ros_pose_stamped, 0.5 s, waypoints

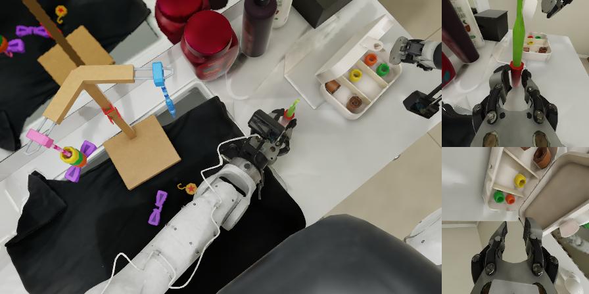R 287 -564 114, 55 6 -83, 64 61 47, 35. L 332 -285 63, 26 -95 -18, -96 -26 3, 21. Camera 211 -7 980, 17 -13 -98, -61 -79 0
right_pose: {position: {x: 0.2869, y: -0.5642, z: 0.1145}, orientation: {x: 0.416, y: 0.862, z: 0.154, w: 0.244}}
right_gripper: {position: 0.0349}
left_pose: {position: {x: 0.3322, y: -0.2846, z: 0.0626}, orientation: {x: 0.616, y: -0.457, z: 0.503, w: 0.398}}
left_gripper: {position: 0.0215}

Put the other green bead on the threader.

right_pose: {position: {x: 0.2894, y: -0.5640, z: 0.0925}, orientation: {x: 0.156, y: 0.969, z: 0.066, w: 0.182}}
right_gripper: {position: 0.0342}
left_pose: {position: {x: 0.3324, y: -0.2846, z: 0.0628}, orientation: {x: 0.615, y: -0.458, z: 0.503, w: 0.398}}
left_gripper: {position: 0.0000}
